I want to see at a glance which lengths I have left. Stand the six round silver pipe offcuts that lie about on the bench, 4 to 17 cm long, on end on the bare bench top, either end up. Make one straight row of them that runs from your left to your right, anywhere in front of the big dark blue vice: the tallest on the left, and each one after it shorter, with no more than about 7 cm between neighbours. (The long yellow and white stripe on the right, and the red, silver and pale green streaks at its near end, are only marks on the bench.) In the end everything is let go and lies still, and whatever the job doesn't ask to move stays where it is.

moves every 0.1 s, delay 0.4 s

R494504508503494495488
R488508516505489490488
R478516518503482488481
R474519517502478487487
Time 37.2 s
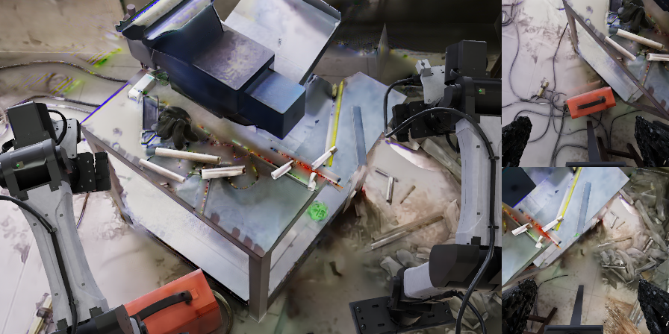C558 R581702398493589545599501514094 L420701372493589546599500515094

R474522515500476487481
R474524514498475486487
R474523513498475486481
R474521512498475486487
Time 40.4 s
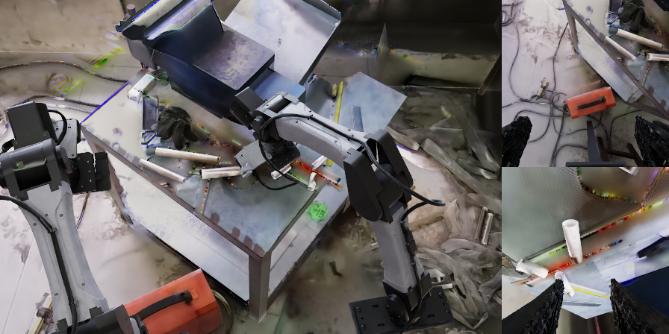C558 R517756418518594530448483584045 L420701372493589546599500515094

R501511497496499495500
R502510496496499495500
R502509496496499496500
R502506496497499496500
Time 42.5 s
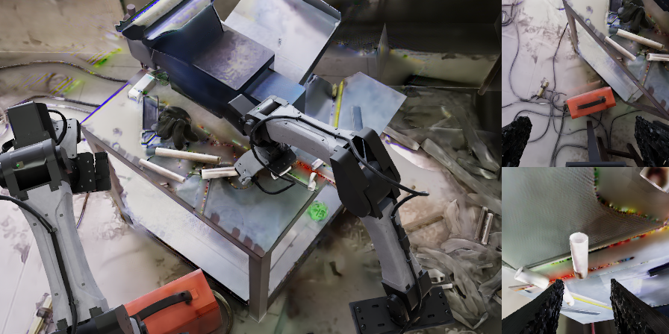C558 R517763417523594525444492582045 L420701372493589546599500515094

R494517503
R495519503500498500500
R497519502499499500500
R498520502499500499500
R499516501
R500512500499500500500
R501508499499500500500
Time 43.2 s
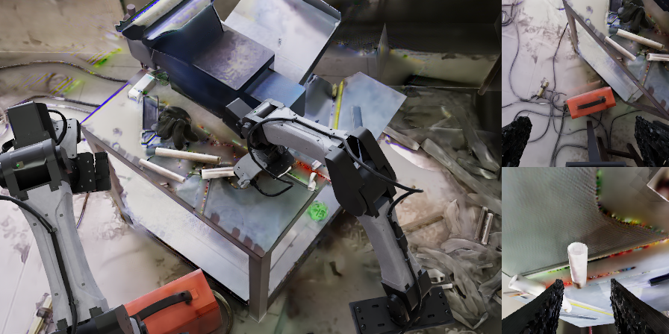C558 R516767417524594524442494581045 L420701372493589546599500515094

R502510497498501499500
R504512496497501498500
R504511496497501498500
R503508496498501498488
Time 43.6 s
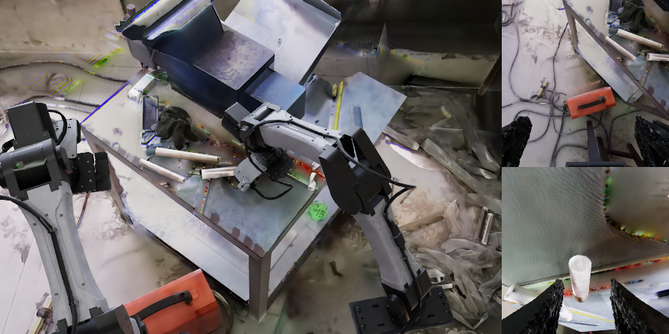C558 R517770417526594522442497581045 L420701372493589546599500515094

R502506497498501499488
R502505497499501499494
R502504498
R502502498
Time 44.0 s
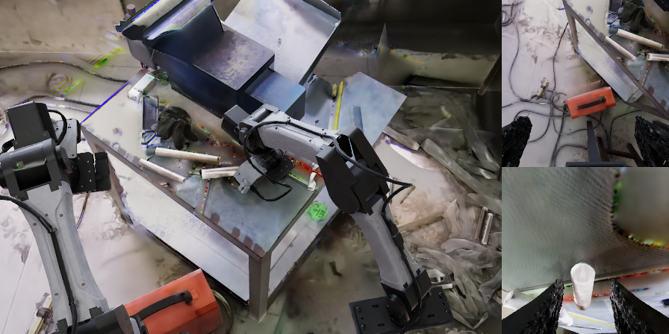C558 R517773416528594521442499581042 L420701372493589546599500515094

R502502498
R502502498
R502502498
R502502498
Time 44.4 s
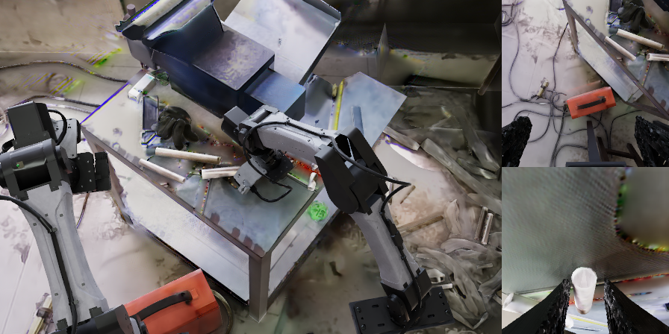C558 R517774416528594520442500581034 L420701372493589546599500515094

R502502498
R502502498
R502502498
R502502498
R502502498
R502502498
R501501499
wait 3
R500500499499500500466
R500500500499500500466
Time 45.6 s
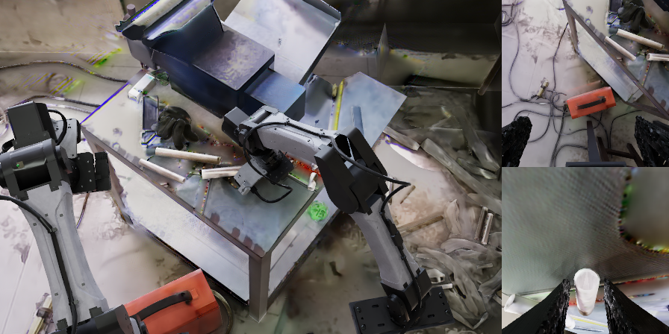C558 R518774416529594520442501582034 L420701372493589546599500515094

R500500500500500500482
R499500500500500500482
R500500500500500500483
R498483500503501504490
R497465501506501508490
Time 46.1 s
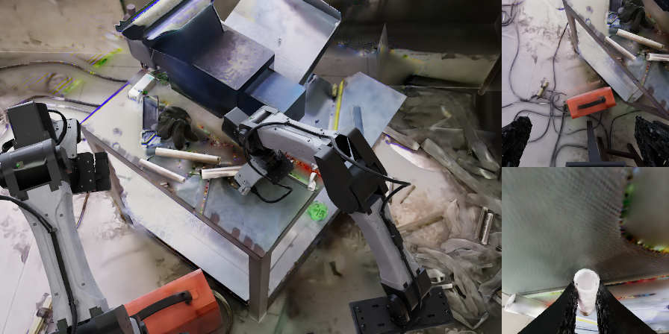C558 R518774416529594520442501582018 L420701372493589546599500515094

R490457500509505514490
R482448500513508521490
R478449501515511527490
R476457502515512530490
R478465504514512532490
R478469506513513533490
R479469508513513534490
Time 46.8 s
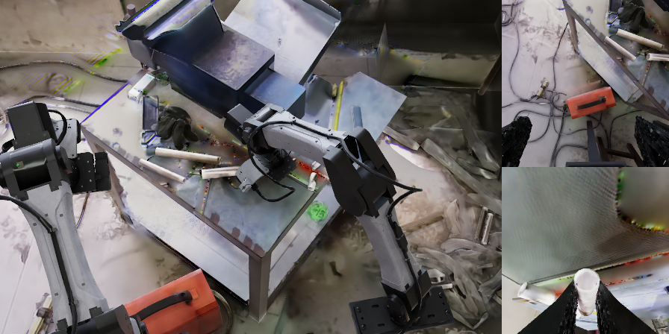C558 R518768414525594523446494584018 L420701372493589546599500515094

R479466510514513535490
R480465513514513536490
R481464515514514536490
R481464517514514537490
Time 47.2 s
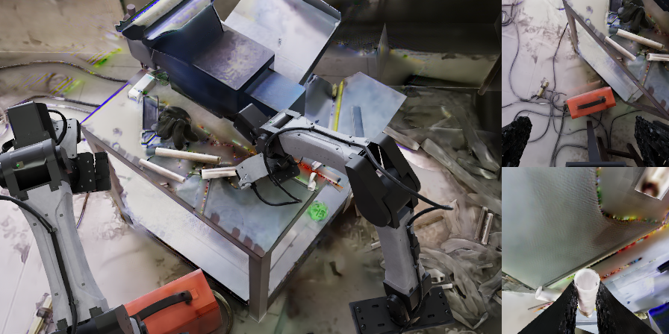C558 R517763410510596528459478589018 L420701372493589546599500515094

R481463517514514537490
R481462517514513537490
R481460519515513538490
R481458519515513538490
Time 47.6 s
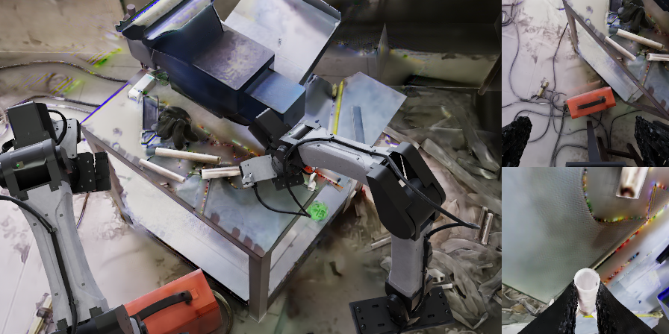C558 R517762408493594533477466591018 L420701372493589546599500515094

R481457519515514539490
R481454520515514539490
R481453520515513539490
R482451520516513539490
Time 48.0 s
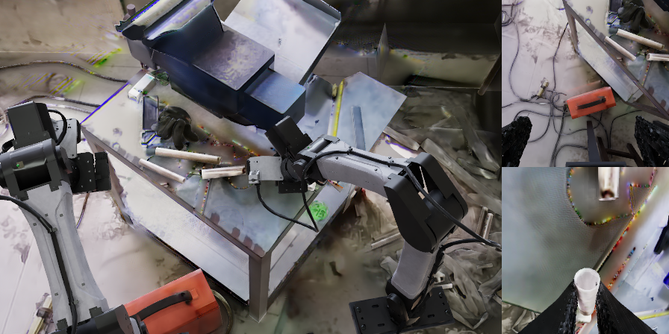C558 R517761406478589539498459591018 L420701372493589546599500515094

R484449520516514539490
R485447519516514539490
R486445520517514539490
R488445520517515539490
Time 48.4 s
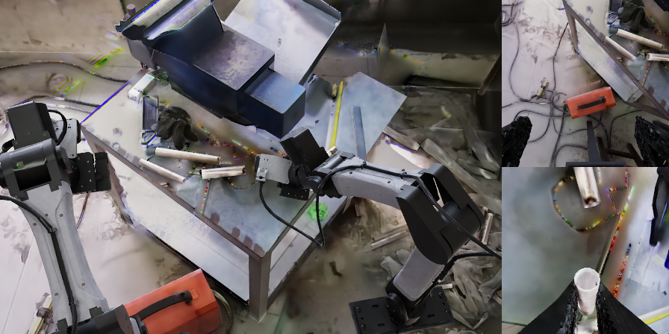C558 R517761406465581547521458588018 L420701372493589546599500515094

R489444520517515539490
R490445519516516539490
R491445518516516539490
R492446517516516539490
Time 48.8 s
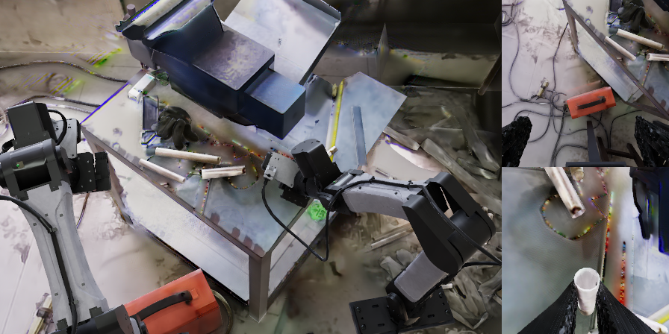C558 R517761405456571556543462582018 L420701372493589546599500515094

R493447516516516539490
R493447514516516539490
R493449511515515539490
R494458508513513536490
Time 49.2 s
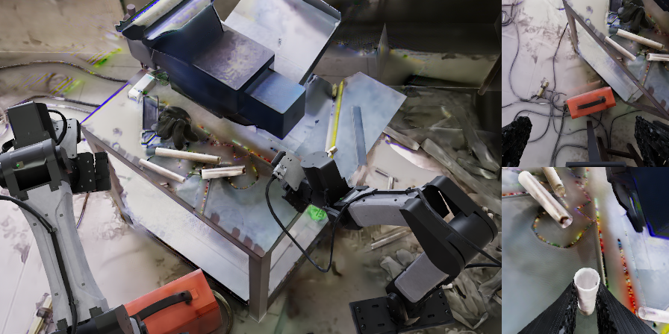C558 R518761405451559564563473573018 L420701372493589546599500515094

R494466505512511534490
R493473506511507525490
R493474508510504519490
R493472511510502514490
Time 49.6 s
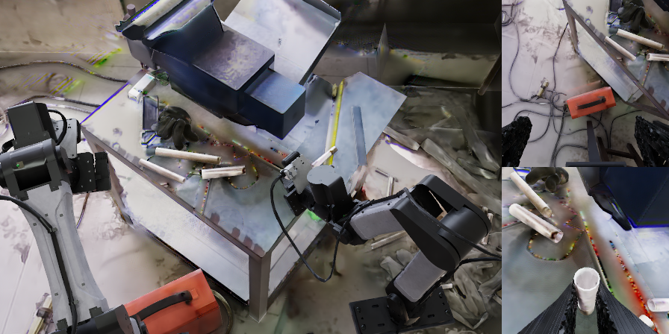C558 R519760405450546573578488561018 L420701372493589546599500515094

R494477509509501510490
R495479508508501509490
R496482506507501507490
R497485505505501506490
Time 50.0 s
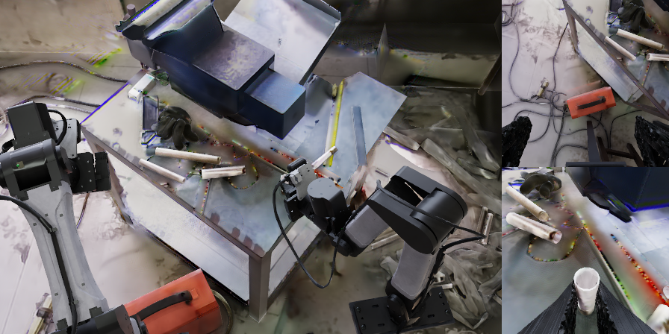C558 R519764404450541577583498555018 L420701372493589546599500515094

R498488504504501504490
R498491504504500503490
R498494503503500502490
R499495503502500502490
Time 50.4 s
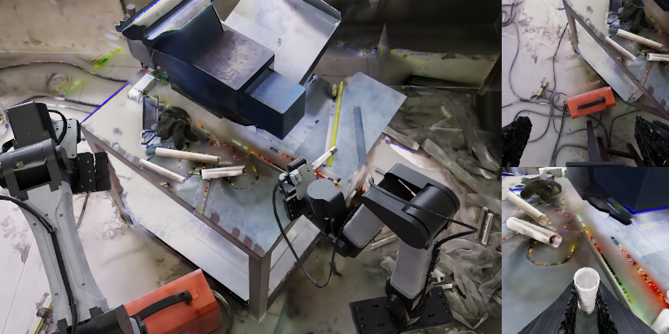C558 R518764405450539577584499555018 L420701372493589546599500515094

R499495503
R499495502
R499495502
R499495502
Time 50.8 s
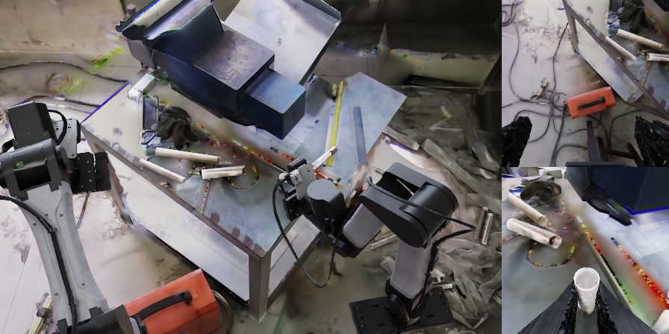C558 R518764405450538578584500555018 L420701372493589546599500515094

R499495502
R499495502
R499495502
R499495502
R499495502
R499495502
R498495501
R498495501
R498495501
R499499502
R499502501500500500490
R499503501
R499505500
R500504500499500499521
R501504500499500499521
R501504499499500498518
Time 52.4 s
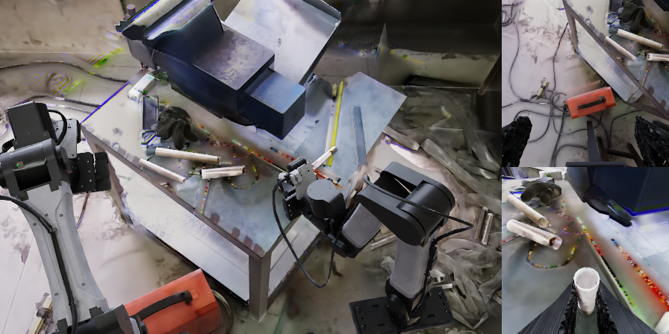C558 R518764406449537578584500555018 L420701372493589546599500515094

hold
R499496501
R500496501
R499496501
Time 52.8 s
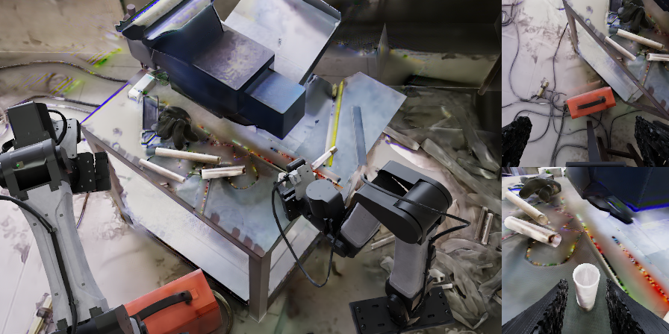C558 R518766406450539577584500555038 L420701372493589546599500515094

R499496501
R502491497502500502500
R504487492503500502500
R508479486504499504500
R512473481505499505500
R517484475501500501500
R521499471495501497500
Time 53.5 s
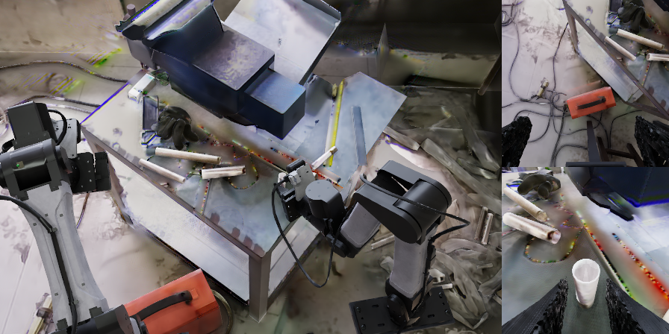C558 R518766405450539577584499555038 L420701372493589546599500515094

R528510468485504493500
R534514467478507492500
R529501475476508498500
R523497481474508502500
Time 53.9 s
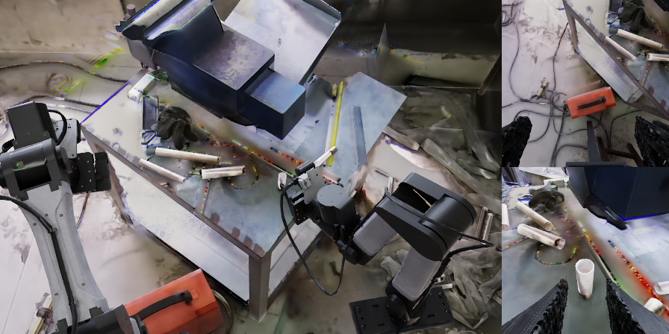C558 R522759400448534578583500555038 L420701372493589546599500515094

R517499491472509503500
R514498498472509504500
R514505501470510502500
R514509501469509501500
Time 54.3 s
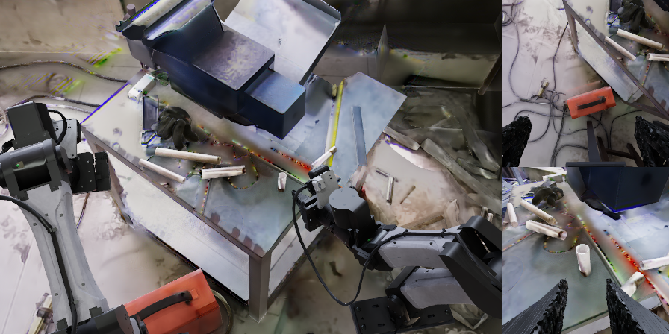C558 R528754393450542576585508552038 L420701372493589546599500515094

R513509502469509500506
R513511501469509499506
R512510500470508499500
R512509499470508499500
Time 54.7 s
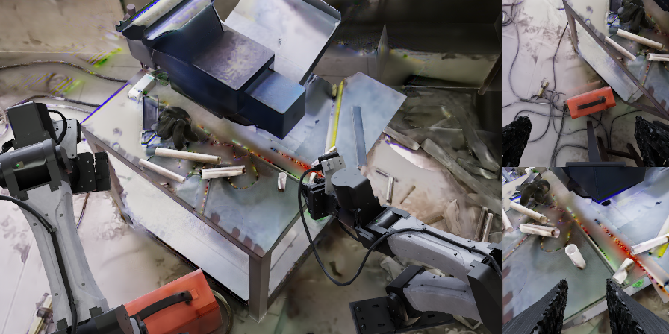C558 R532750395456557569589522539038 L420701372493589546599500515094

R513508499470509498500
R512508499470509498500
R512508497470509497500
R512509495470509497500
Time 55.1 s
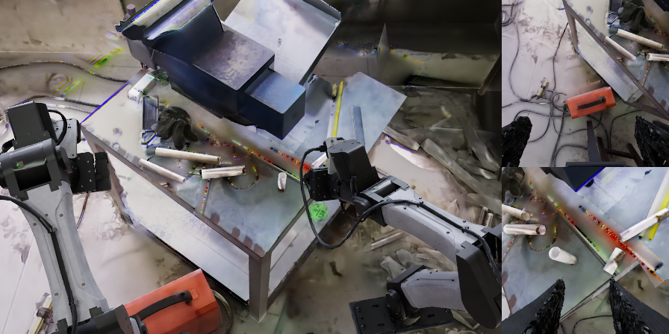C558 R535751399462573557593530523043 L420701372493589546599500515094

R511508494470509496500
R511508493469509496500
R509508491469509496500
R509508489469509496500
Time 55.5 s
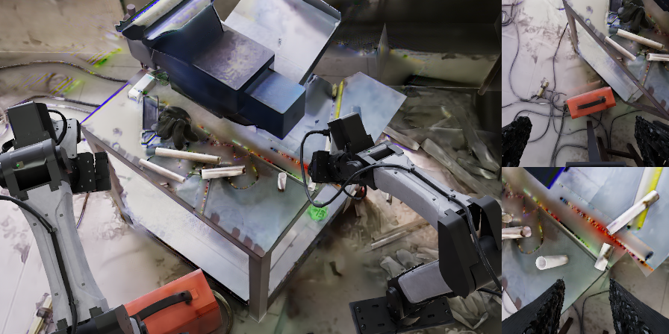C558 R538751403469586540595531506043 L420701372493589546599500515094

R505509488469510496500
R503508488469510496500
R500511492474509497500
R499513494479507498500
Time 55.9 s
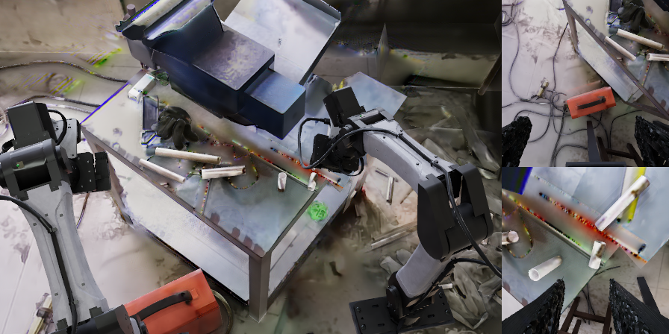C558 R540752407474594521596528491043 L420701372493589546599500515094

R499513494484505498500
R499510494487504499500
R502510492489503499500
R503510490490503498500
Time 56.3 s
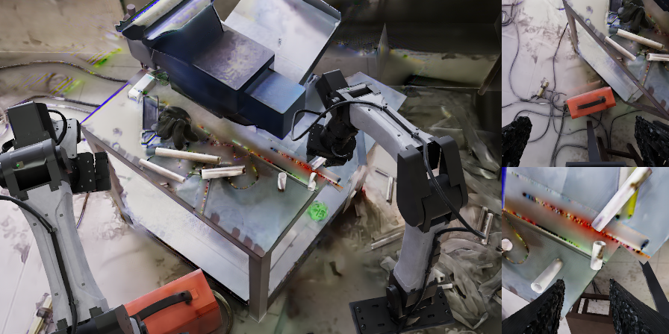C558 R538755411477597503595523479043 L420701372493589546599500515094

R504512489490502498500
R505512490491502498500
R505512490491502498500
R505512491492502498500
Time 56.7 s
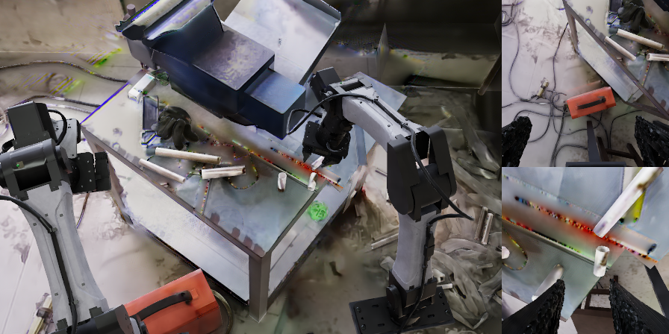C558 R537758412478598498595521476043 L420701372493589546599500515094

R505511491492502498500
R505509491493502498500
R505507492493502498500
R505505492494502498500
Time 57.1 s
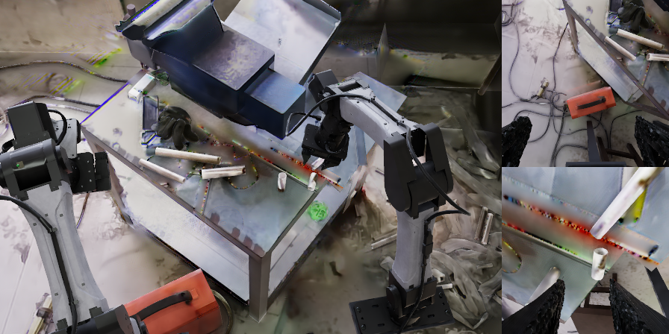C558 R537760412479598495595519475043 L420701372493589546599500515094

R504505492494502498500
R504505492494502499500
R504504492494501499500
R504502493495501499500
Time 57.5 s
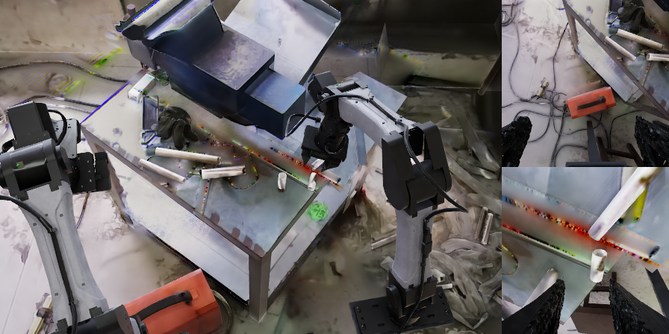C558 R537762412480598494595518475043 L420701372493589546599500515094

R502500495497501499500
R500498497
R500498498
hold
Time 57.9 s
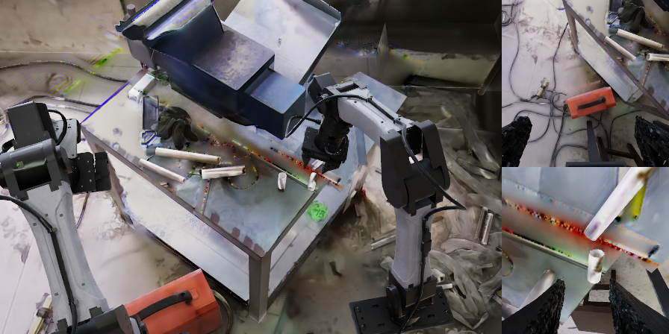C558 R538763411481598491595516474043 L420701372493589546599500515094

hold
hold
hold
hold
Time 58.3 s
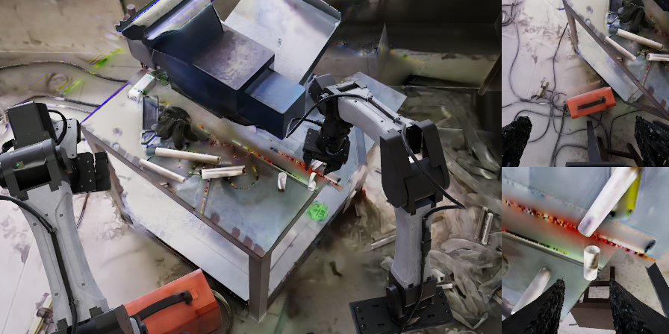C558 R538763410481598489595515473043 L420701372493589546599500515094

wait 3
R497508502499500500500
R496515504498501500500
R496517504
R496521504497501499500
R496520504497500499500
R497519505
R497515505499500500500
R497513503499499500500
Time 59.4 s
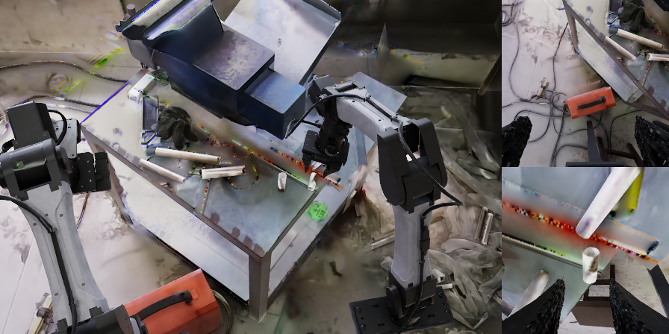C558 R538765410482597486595514471043 L420701372493589546599500515094

R498513502498499499500
R498515501497499499500
R499513500497499499500
R499512499497499499481
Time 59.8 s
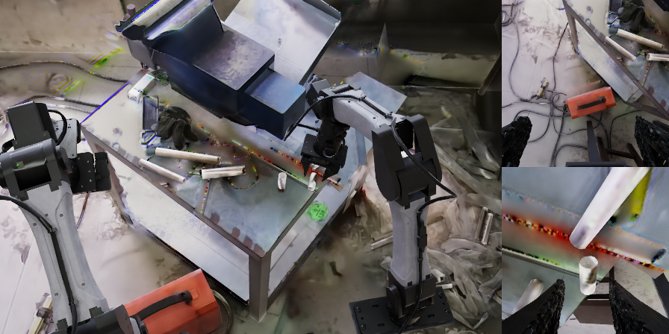C558 R538769409483597483595511471043 L420701372493589546599500515094

R499511500498499499481
R499509500498499499490
R499509499
R499507499
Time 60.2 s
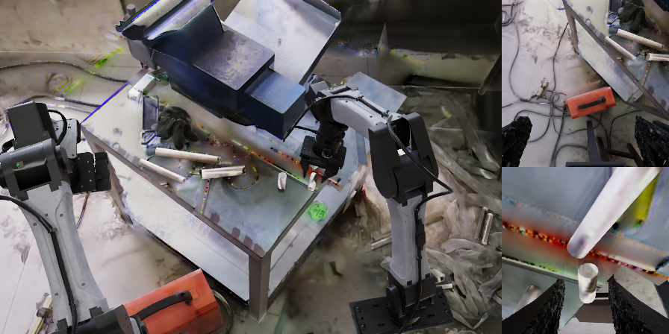C558 R538771410484597481595510470039 L420701372493589546599500515094

R499507499
R500507499
R500507499
R500506498
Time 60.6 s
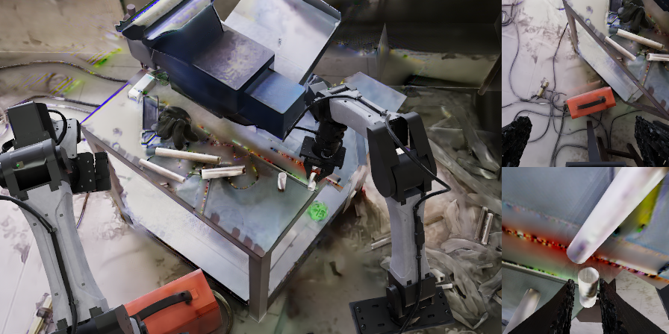C558 R538772410484597480595510470025 L420701372493589546599500515094

R500503499
hold
hold
R500501500500499500475
R500501500500499500475
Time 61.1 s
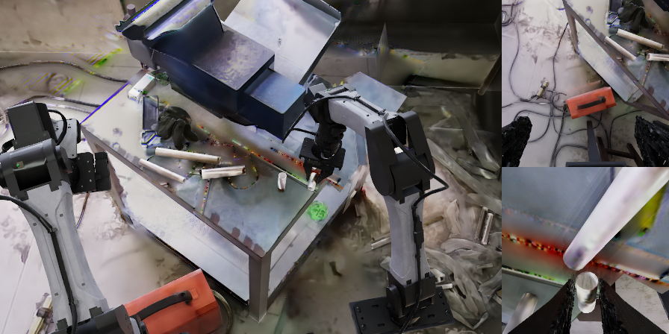C558 R538774410484596479595509470025 L420701372493589546599500515094

R500501500500499500484
R500501500500500500484
R500501500500500500484
R501485500504500501490
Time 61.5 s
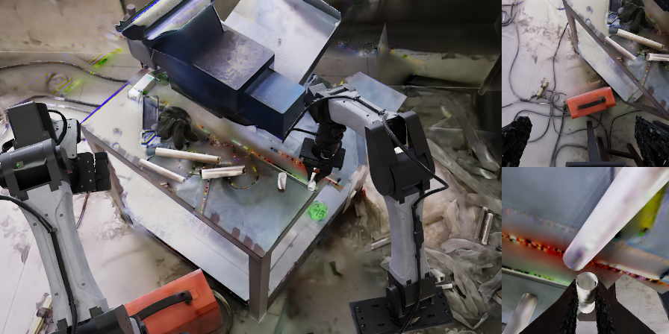C558 R538774410484596479595509470017 L420701372493589546599500515094

R501470500508500503490
R502462509516498502490
R502455516524497502490
R504459519528497500490
R506467519529498498490
R507475515530500497490
R507477514532501496490
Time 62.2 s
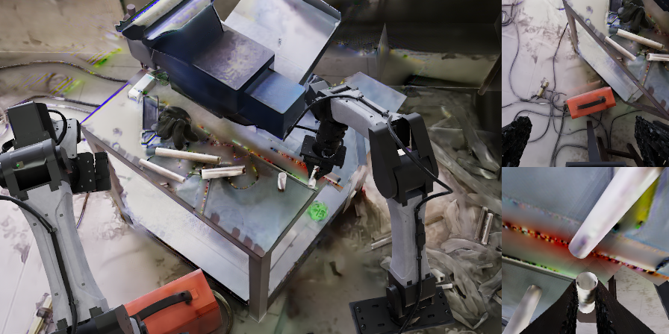C558 R538769410483597484595512471017 L420701372493589546599500515094

R506476513534502496490
R505474516535503497490
R504474518536504497490
R505474518536505498490
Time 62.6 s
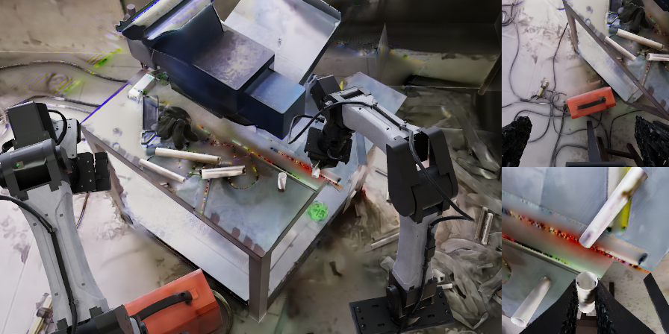C558 R540762412484599505596516476017 L420701372493589546599500515094

R504474518537506498490
R503472518537506499490
R502470519538506499490
R501468519539507500490
